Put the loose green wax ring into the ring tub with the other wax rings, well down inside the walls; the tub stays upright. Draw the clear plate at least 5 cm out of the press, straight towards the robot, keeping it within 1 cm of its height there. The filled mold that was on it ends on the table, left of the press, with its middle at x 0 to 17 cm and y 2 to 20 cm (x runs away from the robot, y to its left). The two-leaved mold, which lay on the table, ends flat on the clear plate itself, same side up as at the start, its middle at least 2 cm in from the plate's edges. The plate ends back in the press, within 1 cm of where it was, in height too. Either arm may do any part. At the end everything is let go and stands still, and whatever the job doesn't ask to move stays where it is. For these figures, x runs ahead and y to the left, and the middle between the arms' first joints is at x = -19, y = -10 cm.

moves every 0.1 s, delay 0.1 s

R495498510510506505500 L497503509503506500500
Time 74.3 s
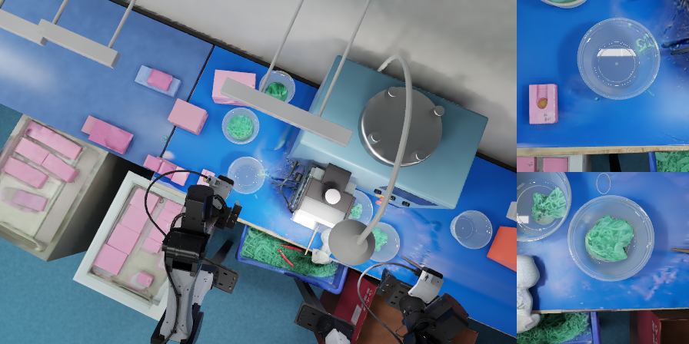C584 R597719197519588544592500461098 L472718256519588544592500460098

R491497519519512510500 L493507519506512500500
R477504520527518517487 L477521530505513501487
R465507519533520521487 L464531537503512502487
R457510516537523523482 L455541542501513502483
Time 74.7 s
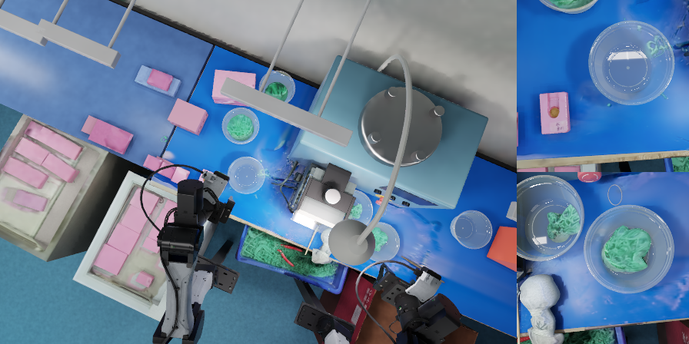C584 R593723200517583552586513451090 L466722261520587544590502456090

R459509517539525524489 L452545544500514502489
R463506520542528525484 L453546544500516502485
R469504521543530525489 L453546543501516501490
R469500522545530527487 L454546541500517501485
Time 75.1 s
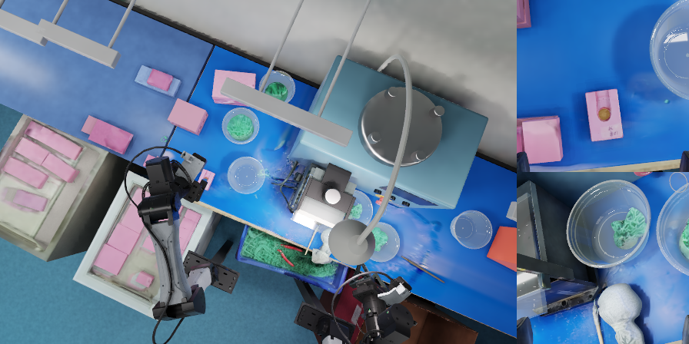C584 R575734201513566574569548445069 L447739274520590538587501451070

R470495522548529529492 L454545540500516500489
R466492521548526531492 L454542541500516500484
R465493519546524534500 L454539541501515499489
R469492516541522533495 L454540538500514499490
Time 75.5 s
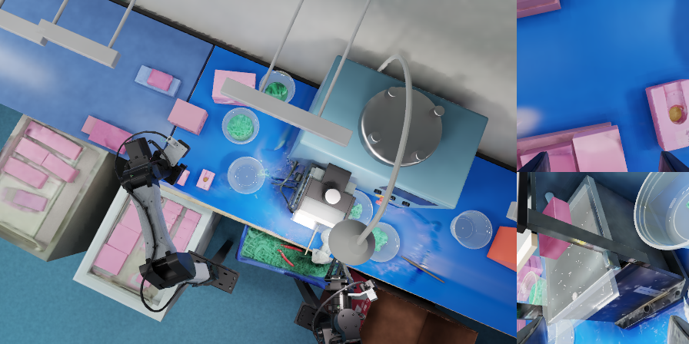C584 R557743206510540591546579460056 L430757286523592530581499441050

R475492513537521533500 L455543535499513498500
R484489511532521530500 L456543534499511497500
R488489509528519527500 L457543534499508497500
R491486506526517525495 L467533526500506497500
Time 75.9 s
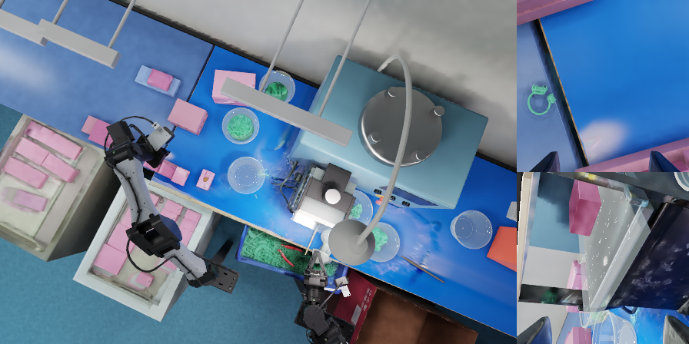C584 R543751211514519597524595478053 L412773300524593528575500434043

R493486504525515524495 L476524519500504496500
R493490503522513522500 L492511506499503495500
R492494503520512520500 L501503500499502495500
R490502503515509514500 L508501493498502494500
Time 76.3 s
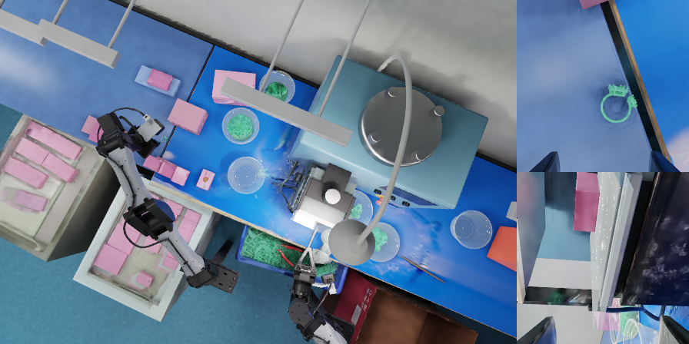C584 R537756214523508597510599490049 L402781308523593529573503432043

R488511503509507508500 L508500494498501495500
R494502501507505507500 L507500494498501495500
R498491501507504507500 L507500494498501495500
R501487500507503507500 L506500495499501495500
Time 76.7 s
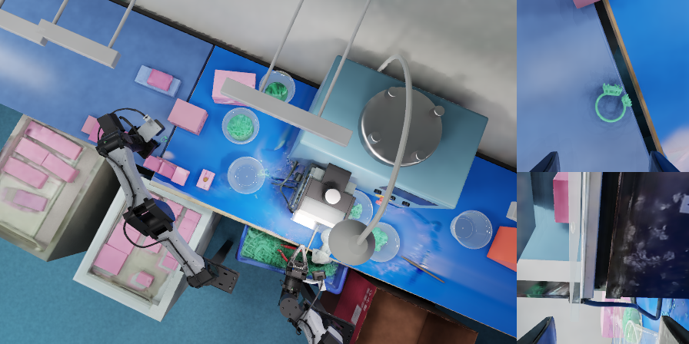C584 R533761215527504596506600494049 L403781308525593528573501432043

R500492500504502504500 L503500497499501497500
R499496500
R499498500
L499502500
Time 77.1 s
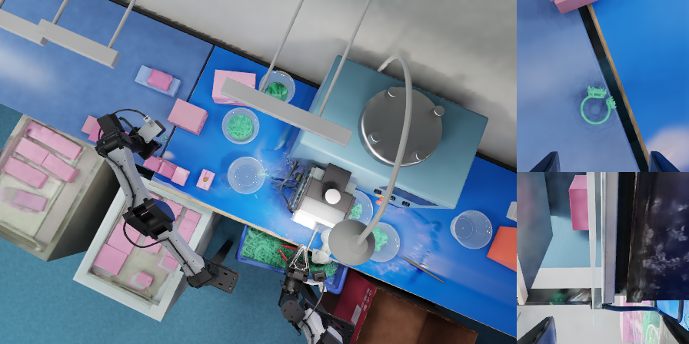C584 R533759215529501596501600499049 L404781307528592527572499431043

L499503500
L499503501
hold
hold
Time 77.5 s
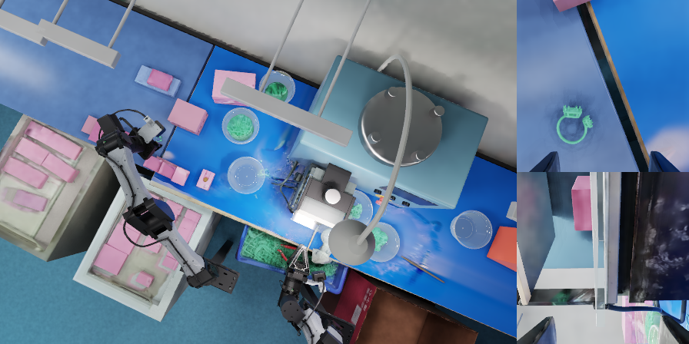C584 R533758215529500596501600499049 L404781307528592526572498431043

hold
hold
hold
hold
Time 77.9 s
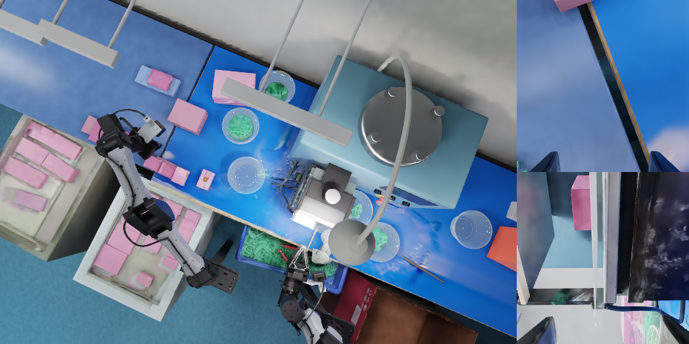C584 R533759215529500596501600499049 L404781307528592527572498431043

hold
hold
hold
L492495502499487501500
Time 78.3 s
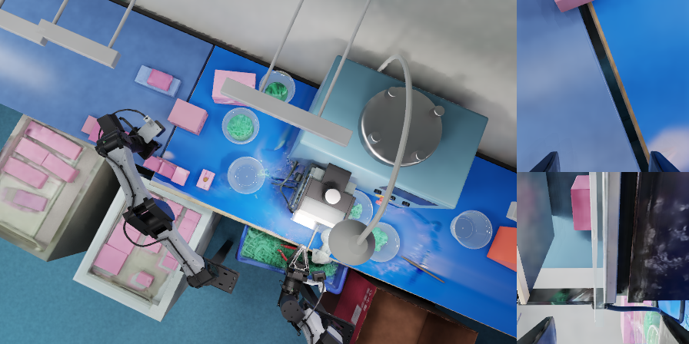C584 R533759215529500596501600499049 L404781307528592527572498431043

L485491504499475501500
L481486500497462502500
L480478495496454502500
L479466493497449504500
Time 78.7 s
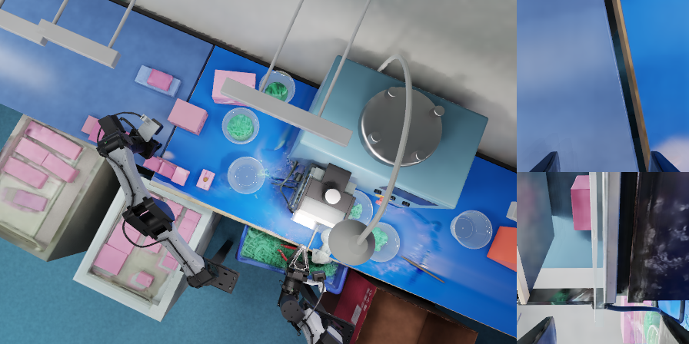C584 R533759215529500596501600499049 L403784306525593526585492448043

L478459495498446506500
L478463493499445507500
L480470491498446506500
L484478487498450506500
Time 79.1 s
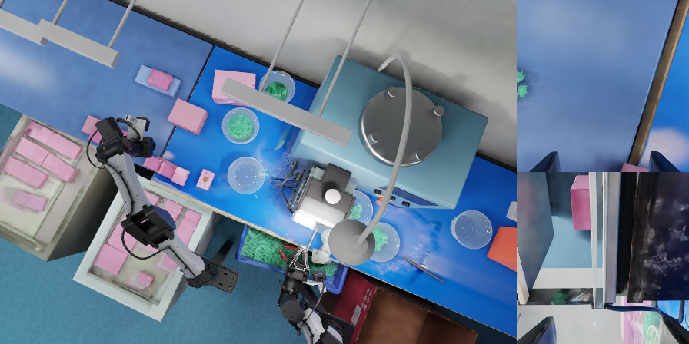C584 R533759215529501596501600499049 L397777303508596528600493495043

L487480487499455506500
L492483487499465506500
L494482489501474506500
L495483494502483506500
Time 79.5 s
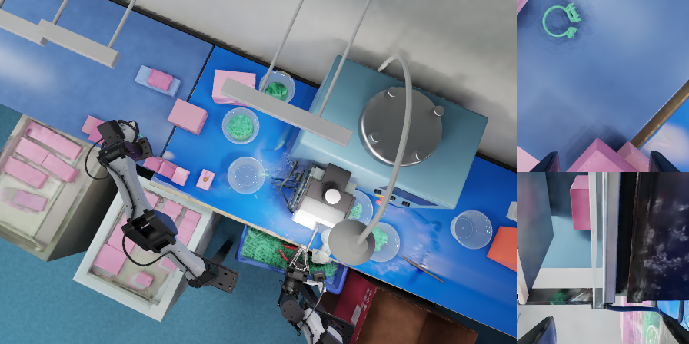C584 R533759215529501596501600499049 L394777298497597522594496534043

L496483497502490505500
L497483501503494505500
L498483502503496505500
L498483502503497505500
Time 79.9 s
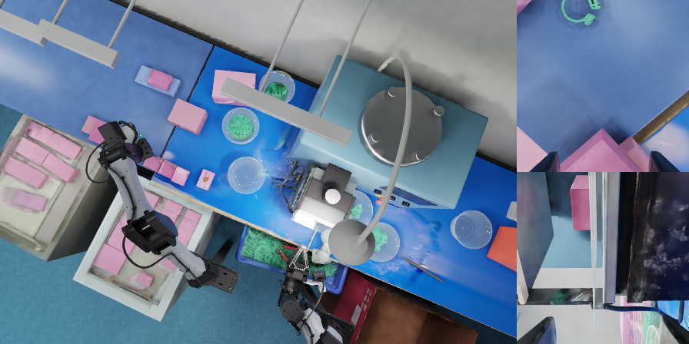C584 R533759215529501596501600499049 L394777297494598521590496543043

L498483502503498506500
L498484502503499505500
L499488501503499504500
L499496500
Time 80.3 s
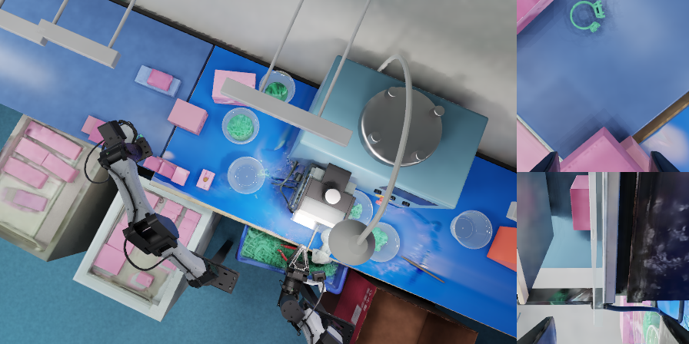C584 R533759215529501596501600499049 L393772297490597523590499544043

L499503499
L500505500
L500504500
L500504500
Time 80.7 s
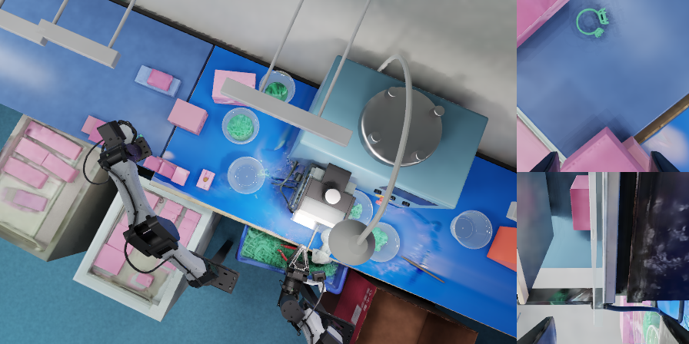C584 R533759215529501596501600499049 L393771297488596524589500545043

L501504500
L501504500
L501504499
L501504500
L501503500
L500502500
hold
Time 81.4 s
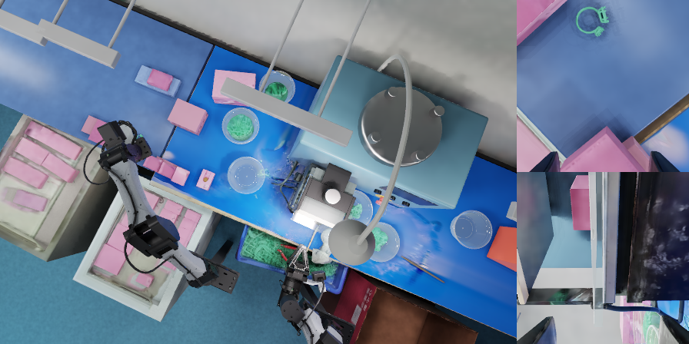C584 R533759215529501596501600499049 L393772297488596524589500545043

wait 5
L493503505502486503500
L486504511504472506500
L486508514506460508500
L489512515506454510500
L491512513506450512500
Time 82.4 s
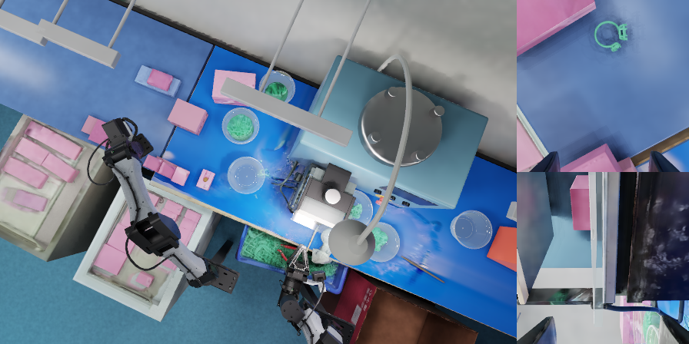C584 R533759215529501596501600499049 L391774300479595522576502564043

L492512511506448513500
L491510514507450513500
L491508516507454513500
L489506517507464512500
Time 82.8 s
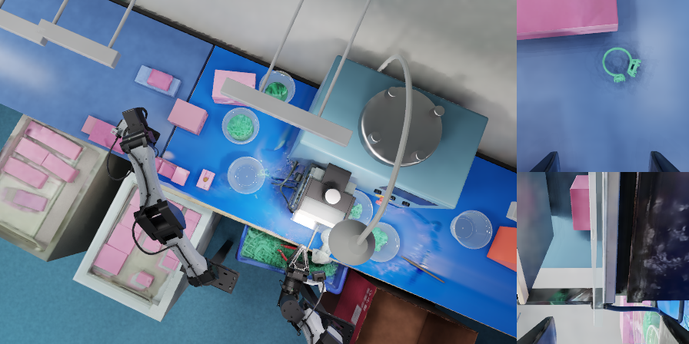C584 R533759215529501596501600499049 L392780306462592513541505591043

L490505517506472510500
L491501506503482507500
L492498497500488505500
L494496489498493503500
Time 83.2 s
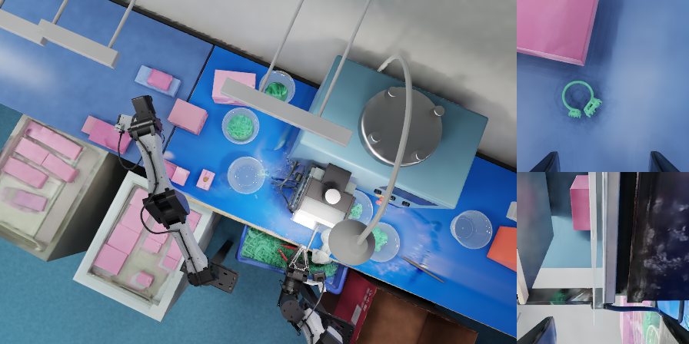C584 R533759215529501596501600499049 L390782314453588510518499598043

L495495491498495503500
L495497493498497503500
L495497494498498503500
L496497495498498503500
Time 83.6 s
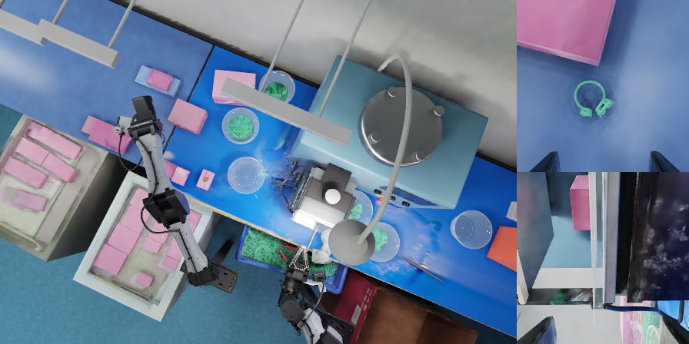C584 R533759215529501596501600499049 L390782313451587507514499599043

L497497497
L498498498
hold
L500502500
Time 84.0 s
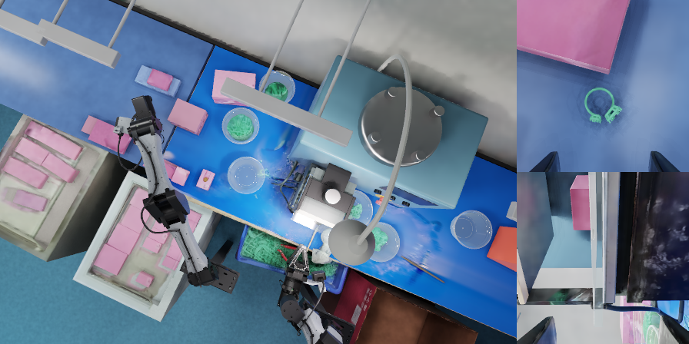C584 R533759215529501596501600499049 L389781312449586506513501599043

L500503500
L500503500
L500502501
hold
hold
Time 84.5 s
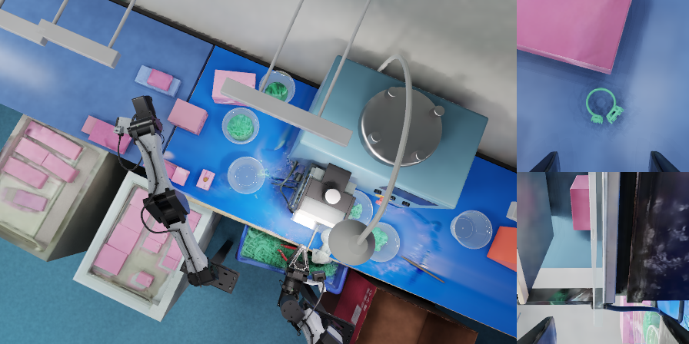C584 R533759215529501596501600499049 L389781312449586505513501599043

hold
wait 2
R497500512499496499491 L494509503502501500500
R494500523499492499491 L488519506503502500500
R503497537499495499490 L485528504501501500500
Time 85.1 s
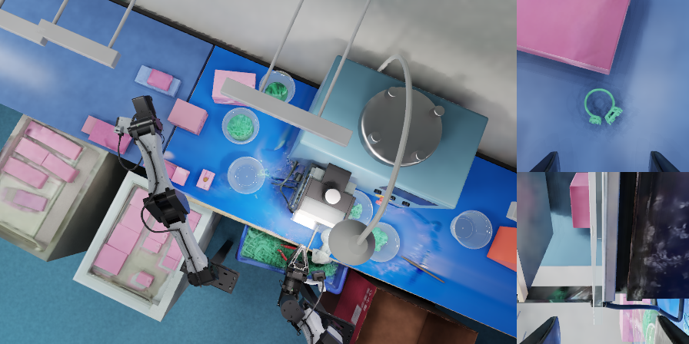C584 R533759216528501596502600499043 L389783312449586505513502599043

R513497545499498500494 L482529503
R515498540499499499500 L484525501
R512501533499499499500 L488522500500501499500
R506504521 L493516501
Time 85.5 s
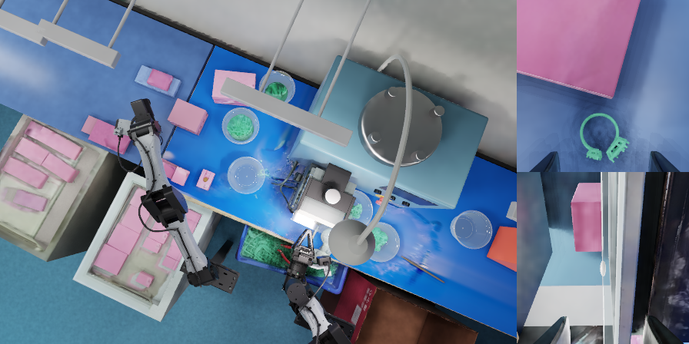C584 R538757229530501595501600499036 L384790312449586505512501599043

R504502515 L496512502
R503500510 L498508502
R503499508 L498507501
R502499506500500500489 L499507499499501498495
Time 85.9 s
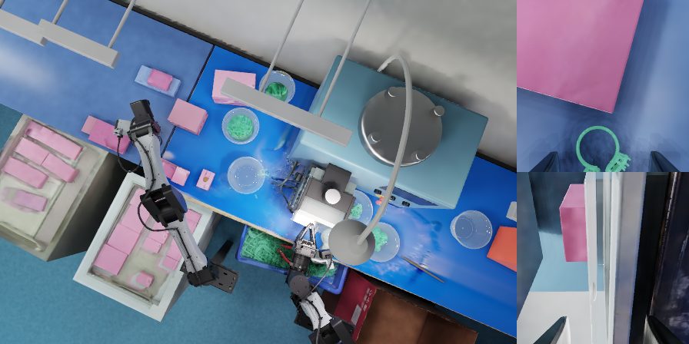C584 R540758233529501596501600498036 L383792313448585506513501599043

R501500504500500500489 L499507499499501498495
R501500503500500500494 L499507499
R502500502 L499504500
R502499502 L499502500
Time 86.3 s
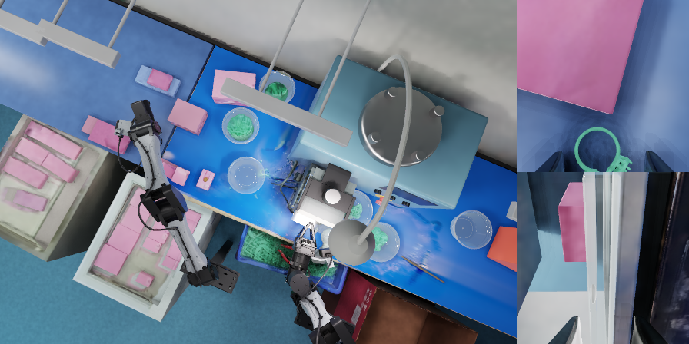C584 R540758234529502596502600498026 L383793313448586505513502599038

R502499501 L499502499
R501499501501500500489 L500502499500500499491
R501499501501500500489 L500502500500500499491
R501499501501500500494 L500502499500500499495
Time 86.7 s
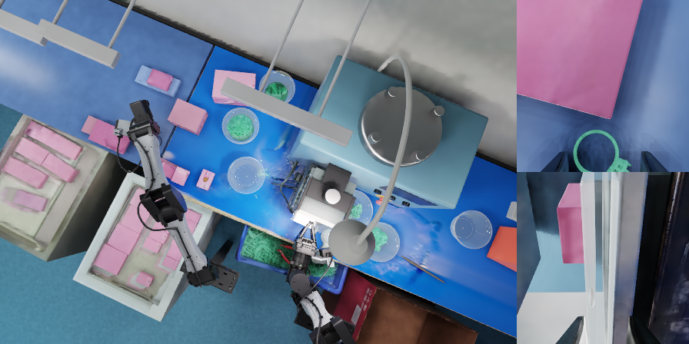C584 R540758234529502596502600498018 L383793313449586506513501599032

R501497500 L501502499
R500497500
R500498500 L501502499
R500498500501500500485 L501502499499500499487
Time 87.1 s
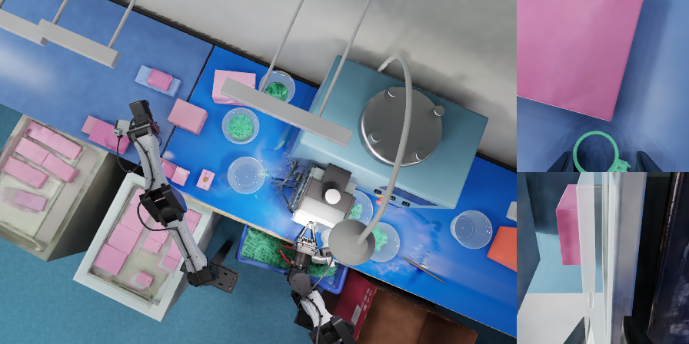C584 R540758234529502596501600498015 L383793313449586506513501599030

R500499500500500500485 L501502499499500500487
R500502499499500499493 L500501499499500500492
R500502499499500499493 L500501499499500500493
R500502499499500499493 L500501499499500500493
R500502499
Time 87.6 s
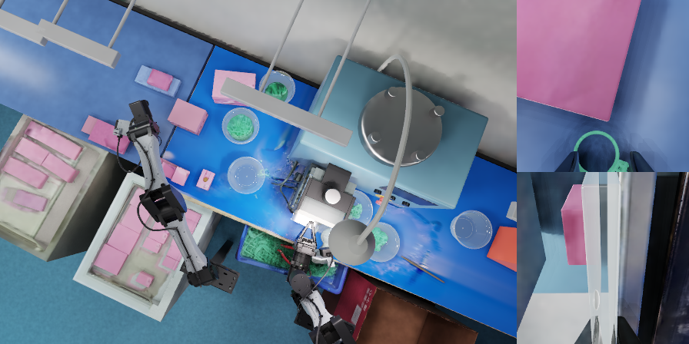C584 R540757234529500596501600499008 L383793313450586506513500599024

R500502499
R500502499
R500502499
R500502499
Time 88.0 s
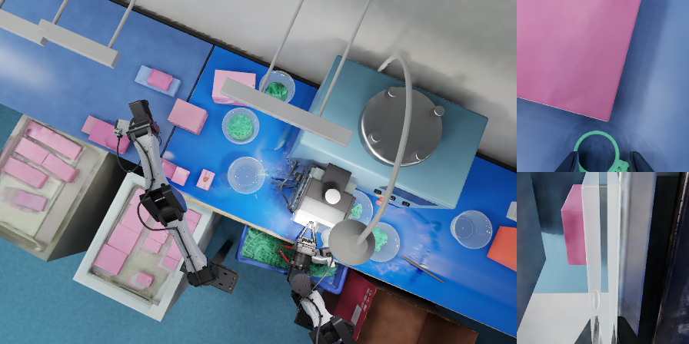C584 R540757234529500596501600499008 L383793313450586506514501599024

R500502499
R500502499
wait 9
R501501494499502500493 L504490499500502500490
R501501489499504500493 L509479498501504500490
R499501482499504500493 L527460495501512500490
R496501476499504500493 L546441493501520500490
R495501473499504500493 L566428502504531500490
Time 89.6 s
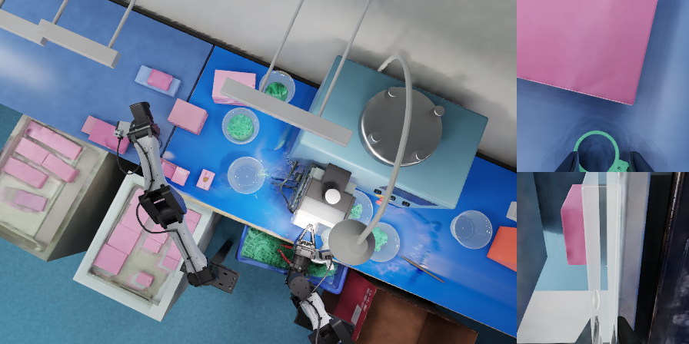C584 R539757231529500596501600499008 L385792308451587503518506598024

R495501473499504500493 L579418518510538501490
R495501473499504500493 L588422527514544501490
R495500473500504500493 L590433528514547500490
R496500473500505500493 L590448527512548499490
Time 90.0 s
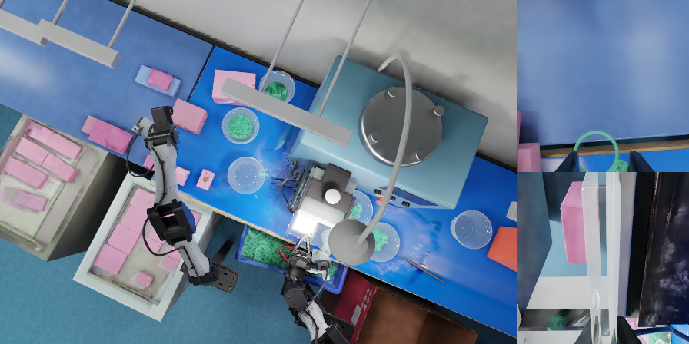C584 R535757223529500596501600499008 L410777307457589517553509585024

R496500473500505500493 L590456527512548499490
R495500473499504500493 L592462527512547499490
R493500474499502500493 L594463527513546498490
R493500478 L593467530514541497490
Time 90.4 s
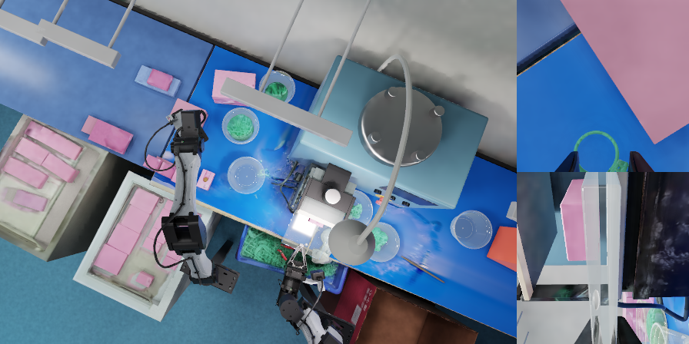C584 R532757215529500596501600499008 L438774312473590534586507551024

R493500483500500500493 L591470531515537497490
R496500490 L585482529514528496490
R499499494 L579493530513522496490
R499499497 L562504527511514496490
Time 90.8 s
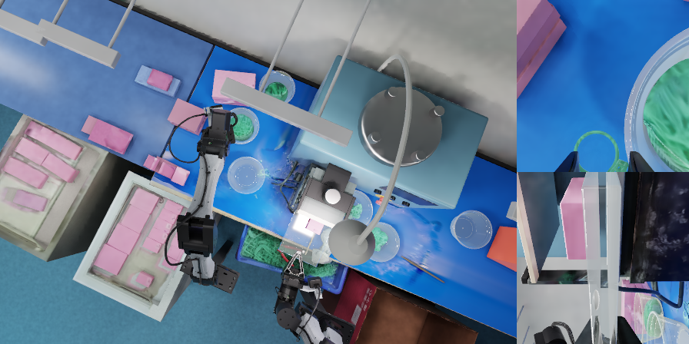C584 R530757210528500596502600499008 L465773316488589544598504518024

R499499498 L546509523510508496490
L529502518510504496490
L520495517511502496490
L514491514510501496490
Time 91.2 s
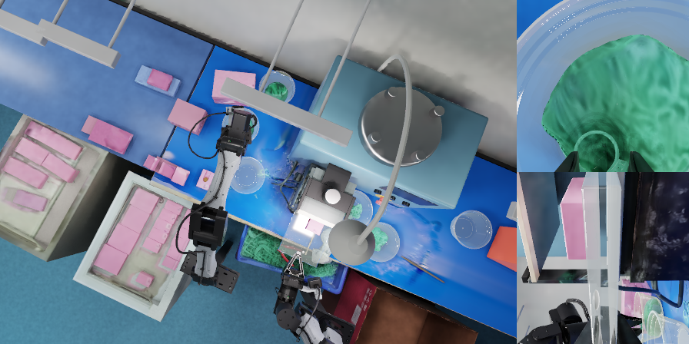C584 R530757209528500596502600499008 L477782319493589544600504508024

L511492512509501496490
L510492511508500496490
L509491510507500496490
L509488510508500496490
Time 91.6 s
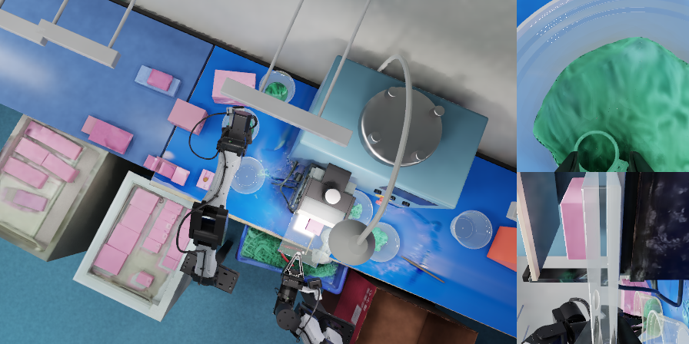C584 R529757209528500596502600499008 L478784319493589545600504508024

L509488509507500496490
L509488509507500496490
L509488508507500497490
L509488508507500497490
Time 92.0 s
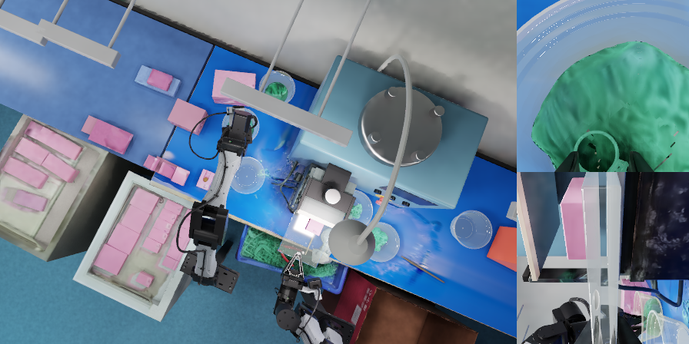C584 R529757209528500596502600499008 L478785320493588546600503508024

L509488508507500497490
L508488507505500497490
L507488505504500497490
L506489504504501498490
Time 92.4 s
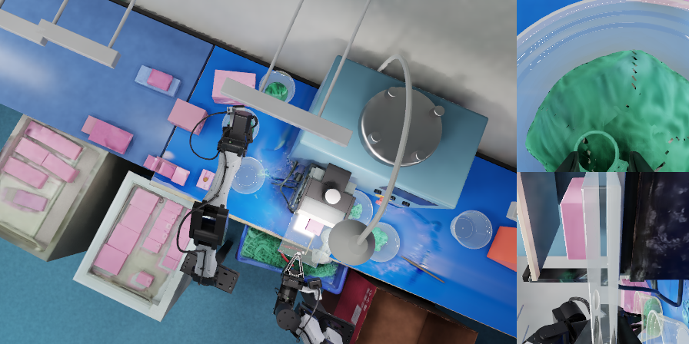C584 R529757209528500596502600499008 L479784321494587548600502508024

L504489504503501498490
L503490503503501498490
L501490502
L501490502
